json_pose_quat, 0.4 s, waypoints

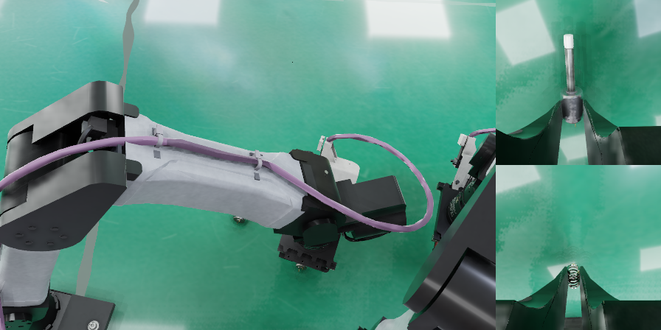R 204 -332 32, 10 0 -100, -12 -99 -1, 11. L 166 -132 31, 34 -5 -94, -14 -99 0, 21. Camera -93 -99 702, 51 11 -86, 21 -98 0
{"right": {"position": [0.204, -0.332, 0.032], "rotation": [0.001, -0.997, 0.059, -0.048], "gripper": 0.011}, "left": {"position": [0.166, -0.132, 0.031], "rotation": [0.012, 0.982, -0.070, 0.176], "gripper": 0.021}}

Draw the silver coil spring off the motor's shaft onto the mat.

{"right": {"position": [0.190, -0.336, 0.017], "rotation": [0.003, -0.998, 0.059, -0.033], "gripper": 0.004}, "left": {"position": [0.163, -0.132, 0.019], "rotation": [0.005, 0.981, -0.059, 0.183], "gripper": 0.008}}
